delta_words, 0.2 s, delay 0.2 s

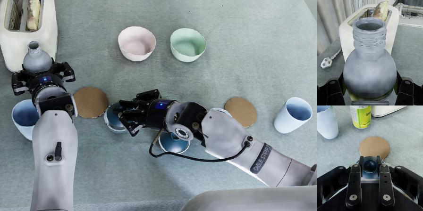R 22 767 443, -71 58 41, 50 0 87, 26. L -192 739 535, -35 42 83, 92 0 39, 66. Camera 861, 13 85 51, 99 -15 0

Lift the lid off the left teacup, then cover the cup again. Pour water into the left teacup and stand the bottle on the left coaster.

R right 40 up 40 near 3 tipaway 0 close 26 L right 1 up 17 near 2 tipleft 1 close 41
